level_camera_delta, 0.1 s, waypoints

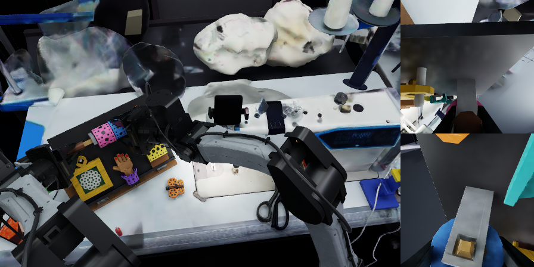R -202 647 478, -87 36 34, 23 90 -36, 48. L -300 648 414, 29 44 85, -35 -78 52, 17. Camera 820, 0 81 58, 100 0 0

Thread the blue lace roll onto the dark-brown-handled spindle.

R500500500500500500486 L509499507501500502495
